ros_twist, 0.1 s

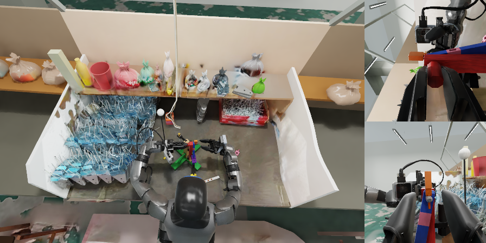R 316 -39 261, -10 86 50, 99 12 -1, 29. L 302 41 254, 12 -99 2, 2 -1 -100, 16. Camera -134 31 1120, 56 4 -83, 7 -100 1

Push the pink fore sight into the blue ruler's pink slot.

right_twist: {linear: {x: -0.002, y: -0.105, z: -0.118}, angular: {x: -0.93, y: -0.26, z: -0.61}}
right_gripper: {position: 0.036}
left_twist: {linear: {x: 0.000, y: 0.000, z: 0.000}, angular: {x: 0.01, y: -0.01, z: -0.02}}
left_gripper: {position: 0.000}
